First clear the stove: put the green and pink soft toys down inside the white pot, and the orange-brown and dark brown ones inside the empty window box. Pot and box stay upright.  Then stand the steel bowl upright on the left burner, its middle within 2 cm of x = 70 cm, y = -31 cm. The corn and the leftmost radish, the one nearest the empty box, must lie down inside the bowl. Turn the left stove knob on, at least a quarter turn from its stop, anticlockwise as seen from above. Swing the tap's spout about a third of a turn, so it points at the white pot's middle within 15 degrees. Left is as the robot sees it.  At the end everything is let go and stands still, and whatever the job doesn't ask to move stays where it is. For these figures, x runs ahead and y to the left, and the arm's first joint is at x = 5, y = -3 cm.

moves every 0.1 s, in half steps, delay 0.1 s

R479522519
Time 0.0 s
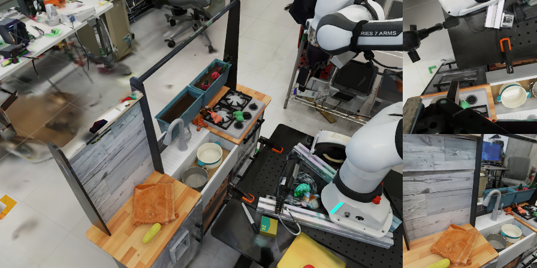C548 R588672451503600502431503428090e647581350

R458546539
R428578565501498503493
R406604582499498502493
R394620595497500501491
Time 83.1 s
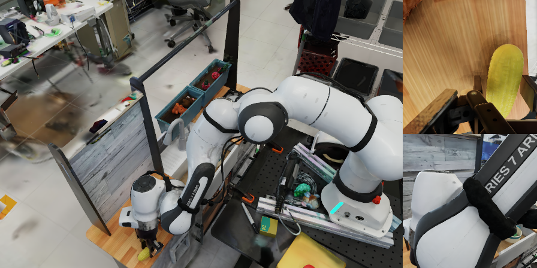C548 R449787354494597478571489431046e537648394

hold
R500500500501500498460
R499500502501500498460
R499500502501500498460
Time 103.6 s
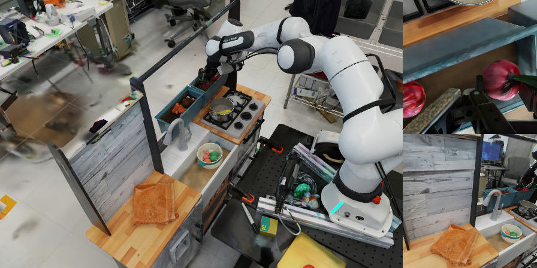C548 R500743547461592503430473434041e583636450

R598420426502508496490
R621476401502514484490
R633520382501516477490
R605580396501518472490
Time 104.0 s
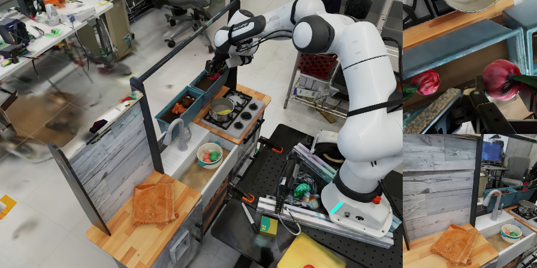C548 R513734539464593508427477436041e588620448

R570612429503522471490
R528622468506520474490
R500622496507518477490
R483612515508512486490
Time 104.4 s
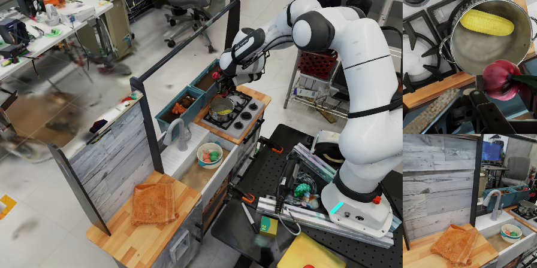C548 R523751528478597510419488443041e584617444

R480606528506508492490
R480596537506504496490
R481590542505502498490
R481576542505502498490
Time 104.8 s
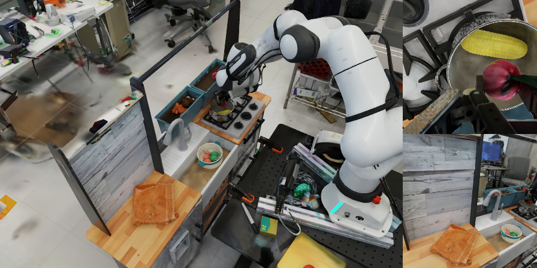C548 R523765527482598511417491445041e579625446

R478564538
R477542534
R476526531
R480518527
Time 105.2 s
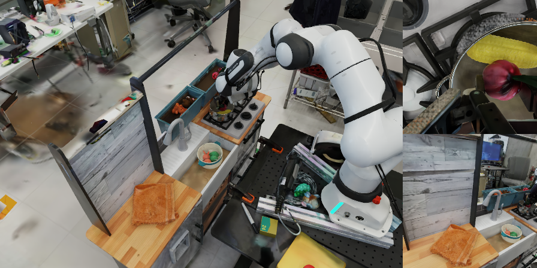C548 R523771528482598511417491445041e578631447

R482516523
R483516521
R483516521
R483514519504502500514
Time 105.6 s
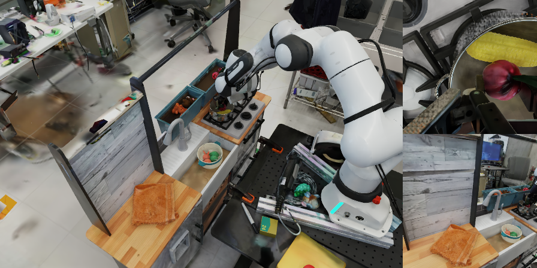C548 R522772529483598512417492445041e578633447

R486510518502502501508
R490504513502500501508
R495494513
R497488512
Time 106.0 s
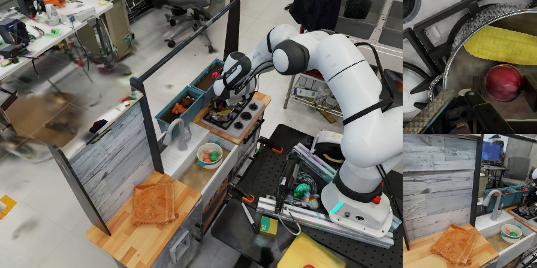C548 R520774531483598513417493445049e577636448

R500488504
R502492501
R503494497
R504494495
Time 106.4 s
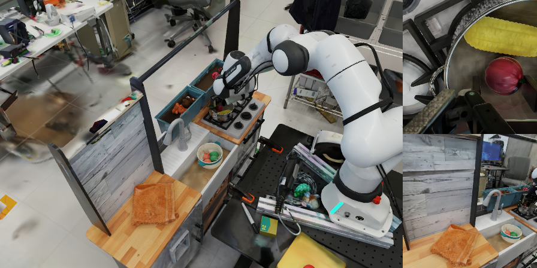C548 R520774532482597514417493445049e577636448

R504494495
R504494495
R504494495
R503494497
R502494496
R502496496
R502498496
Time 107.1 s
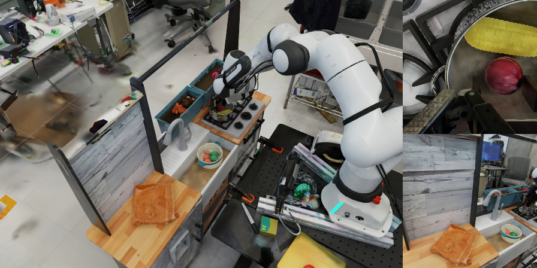C548 R520773532483598514417493445049e577636448

R502500494
R502500494
R502500494
hold
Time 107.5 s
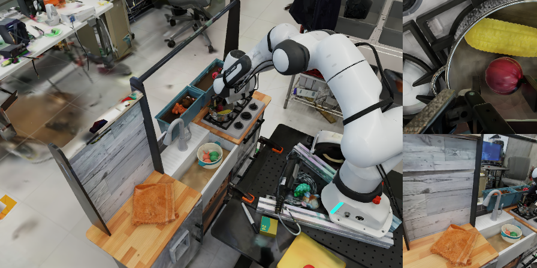C548 R520773532483598513417493445049e577636448

hold
hold
hold
hold
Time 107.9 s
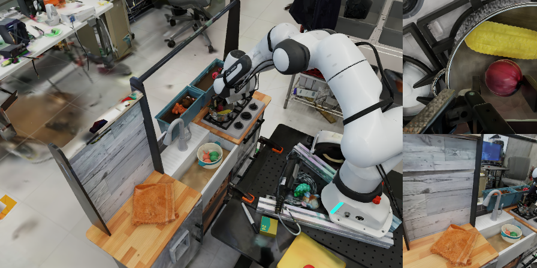C548 R521773531483598513417493445049e577635447

hold
R497466501
R497432501
R503398497
R512376487
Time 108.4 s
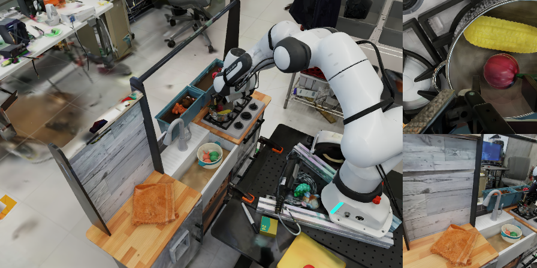C548 R520767532482597515417493445049e578630446

R533402466491526501494
R550436447486554503494
R562474434481578505489
R568496430479590504494
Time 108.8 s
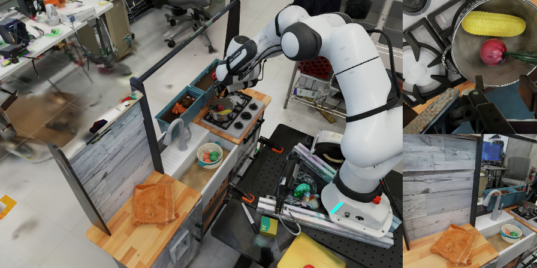C548 R525754528483598513408489461042e579619443

R564504433481594503489
R559502440483596504494
R556500443485598505489
R554498447485598505494
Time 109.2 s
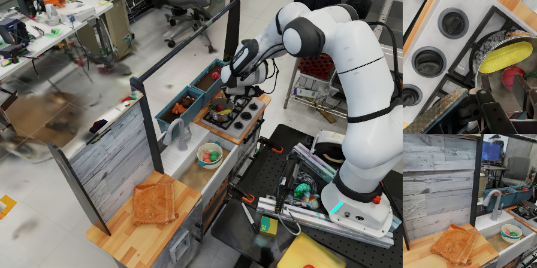C548 R535756518487599509401486508030e578612439

R552506452487590505491
R548516457490580504500
R534536471494554504500
R519552484499534502500
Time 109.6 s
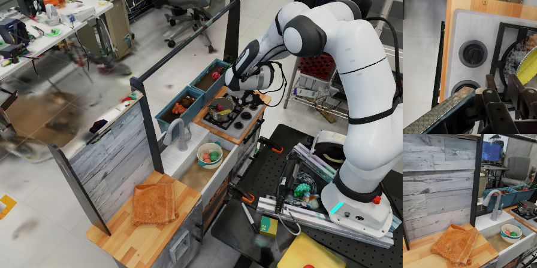C548 R543759510488599506412487545020e577610436

R505564498502518501500
R492576508504512502500
R488584514503510503500
R482588523503510503500
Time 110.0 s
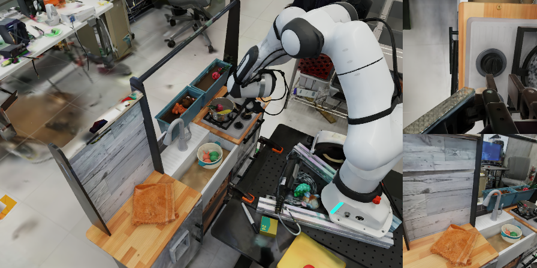C548 R545767506490599506414488550020e576613438

R482576529503508503500
R480564533505508504500
R480550533505508504500
R481542531505506504500
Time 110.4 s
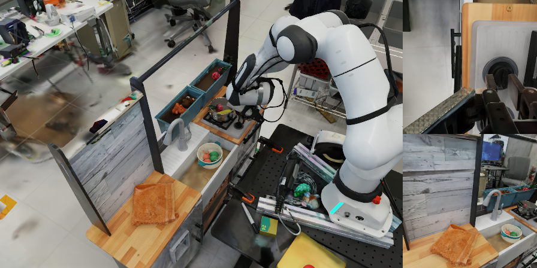C548 R545775506490599506414489550020e575619441

R482538529505506504500
R482538527504506506500
R483532525502506505500
R485526526503506503500
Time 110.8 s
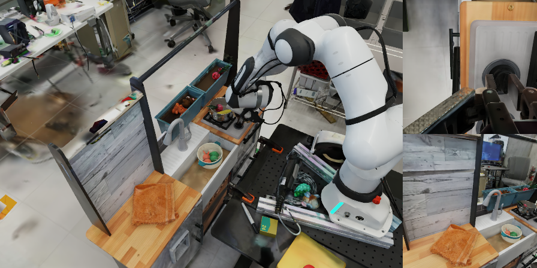C548 R545778507490599506415488551020e575622442

R485520526503506503500
R485516526503506503500
R486516524503506503500
R486516523503506503500
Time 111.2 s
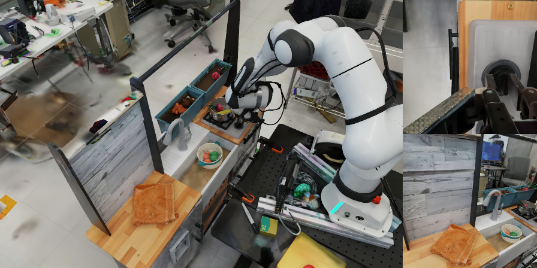C548 R545779507489599506415488551021e575624443

R488516519
R490512513
R492508508
R496502505
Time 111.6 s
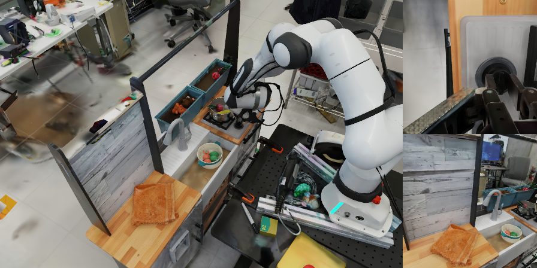C548 R543781510488599507417486554021e575626443

hold
hold
hold
hold
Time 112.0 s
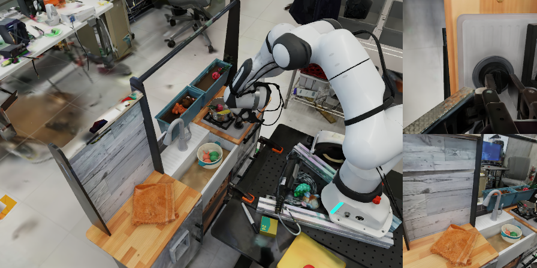C548 R543781510488599508416486553021e574626443

R499500497500498500479
R501500498500498500479
R499500497500500500482
R500492496500500500492
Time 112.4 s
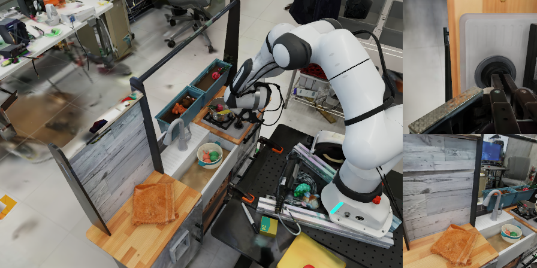C548 R544781510488599508416486553008e574626443

R500494496500500500492
R500494496500500500492
R500494496
R500494496
R500494496
R500494496
R500494496502496501492
R500494496503492499492
R500492496503482499492
R500492496503472497492
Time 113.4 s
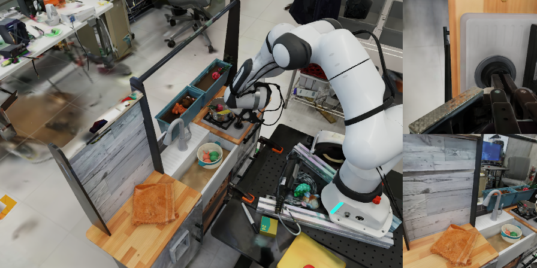C548 R544781510488599508414486550008e575626443

R500492496505458498492
R500492496506446496492
R500492496509432495492
R500492496509422495492
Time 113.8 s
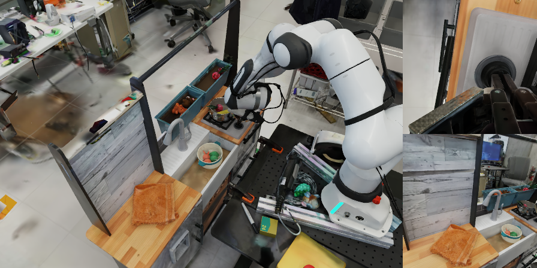C548 R544781510489599508406487532008e575626444

R500492496509412495492
R500492496511404494492
R500492496511400494492
R500492496511398494492
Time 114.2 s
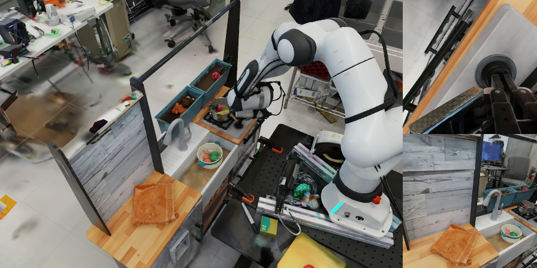C548 R544781510489599508402491481008e580626446

R500492496511398494492
R500492496511398494492
R500492496513396495492
R500492496514396493492
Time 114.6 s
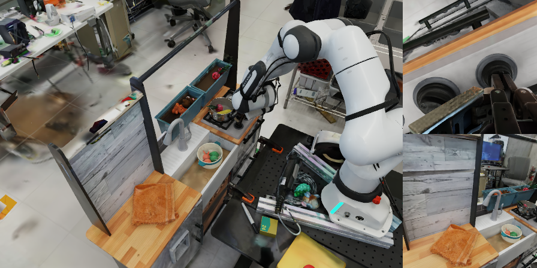C548 R544781510489599507425496434008e584626448

R500492496514396493492
R500492496514396493492
R500492496511406494492
R500492496509414495492
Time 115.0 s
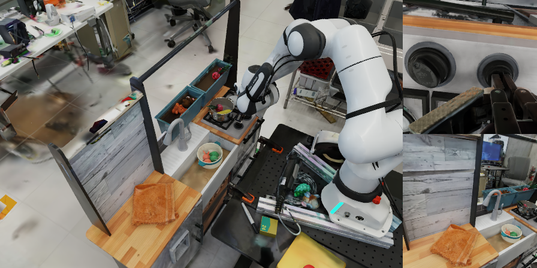C548 R544781510489599508467504406008e588626450

R500492496506434496492
R500492496505448498492
R500492496503468499492
R500492496501480498492
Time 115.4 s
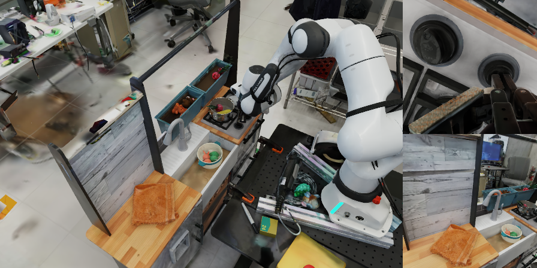C548 R544781510488599508495508400007e591627452

R500492496501490498514
R500492496501494498510
R500492496500494500510
R505494498
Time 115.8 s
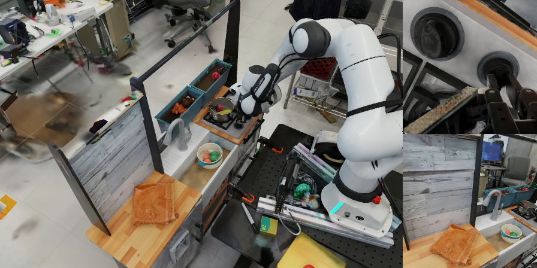C548 R542781510487599508499508400019e592627452

R511494500
R514496502
R511496500
R506496496
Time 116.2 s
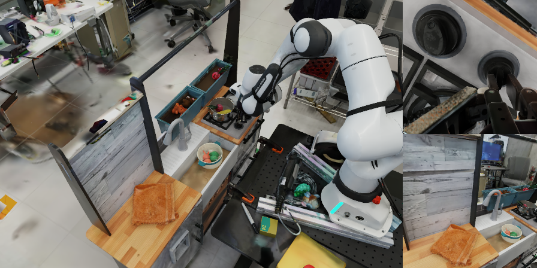C548 R543780510487599508500509400017e593627452

R500496494
R499496493
R500496494
R502496496
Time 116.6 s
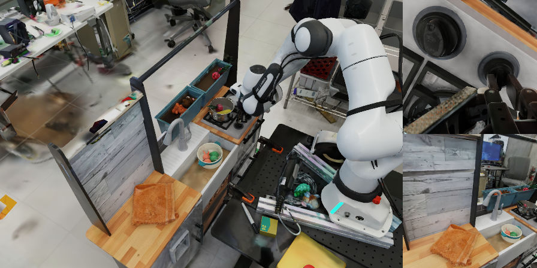C548 R543780510487599508500508400017e593627452

R503496497
R503496499
R503496499
hold
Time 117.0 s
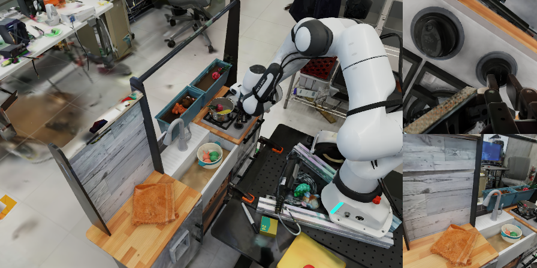C548 R543780510487599508500508400017e593626452

hold
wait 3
R501482503500502500500
R501460503
R502416501500510504500
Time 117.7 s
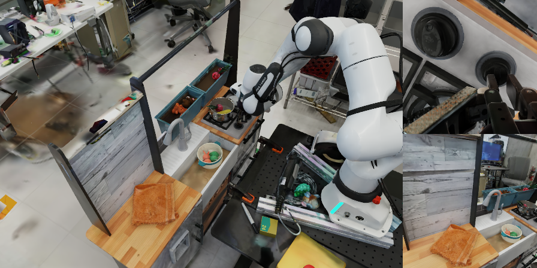C548 R544778510488599508499508400017e594623451

R503380497500518506500
R486352486498524510500
R471336477497528514500
R431350463496528516493
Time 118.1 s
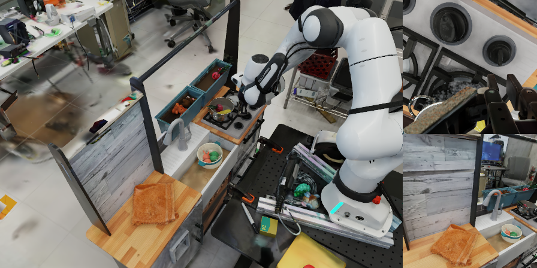C548 R541761511485598511489509401017e596613446

R399370452496530516493
R375396446496530516493
R360414447498530516500
R352426450498530516500
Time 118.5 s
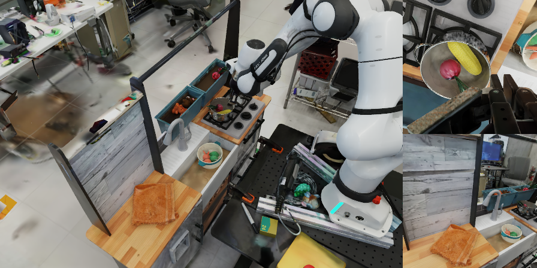C548 R524742505479597513475507403009e593601438

R349432457498532514500
R346450465498532514495
R342466474500532515495
R336492478500532515494
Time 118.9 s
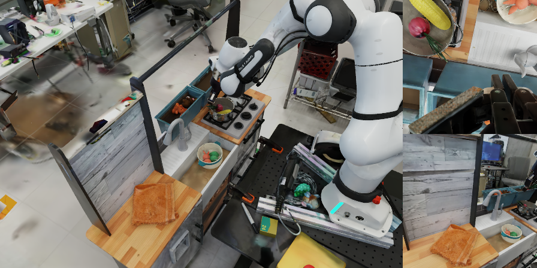C548 R502733496475595516461505408003e583598430

R331514480499532517500
R338532483500530515500
R348544485500526515500
R373548482502518512500
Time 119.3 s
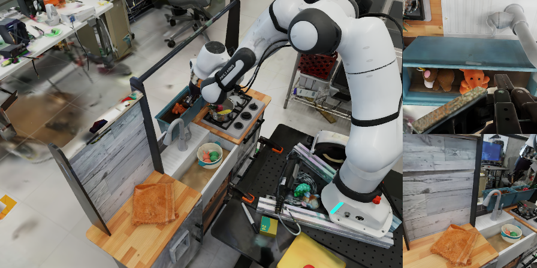C548 R480733488472594519448502415002e571602424

R393546476503510510500
R412542466501506507498
R424538460501504507498
R443530476501504507498
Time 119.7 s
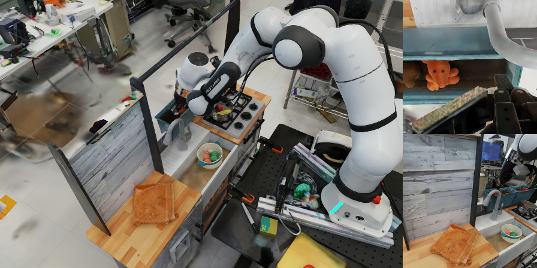C548 R468737480472594520445501417002e562607420

R459522494501502507498
R474518511501502507498
R481516520501502507498
R483516521501502507498
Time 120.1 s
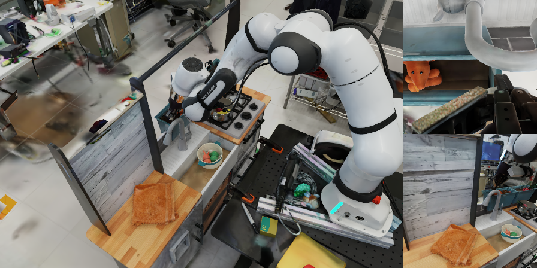C548 R466738477471594521445501417002e560608418

R481516516500502506498
R483516510
R486512507
R490508503
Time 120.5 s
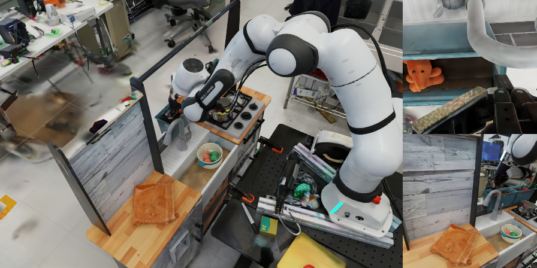C548 R464740479469593521443500418002e559610418

R496502500
R499498497
R500494496
R502496496
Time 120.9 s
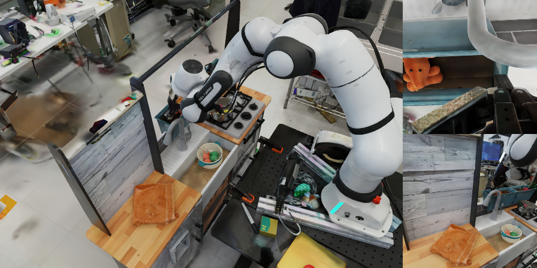C548 R463740480469593521444500417002e558612419

R502496496
R503496497
R505496498
R505496498
R505496498
R505498498
R505498498
R505498498
R505498498
R505498498
R506498496
R506500496
R506500496
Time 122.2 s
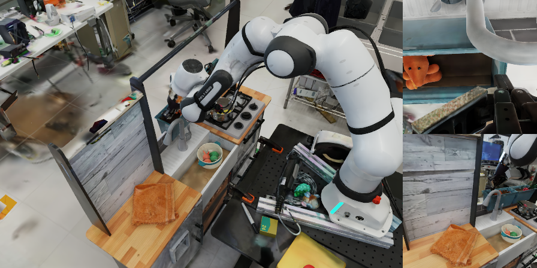C548 R463740480468593521444499417002e558611419

R503500497
hold
hold
R501500481
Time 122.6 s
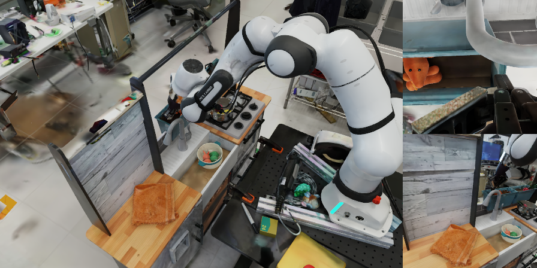C548 R463740479469593521444499417002e559611418

R502500464
R508500449
R513498443
R522496446
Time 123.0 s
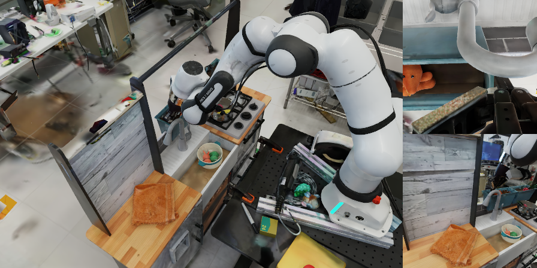C548 R464740473470593519446499416002e559609417

R532496453504504502498
R544496462504506502498
R550496467504506502498
R556496475503506503498
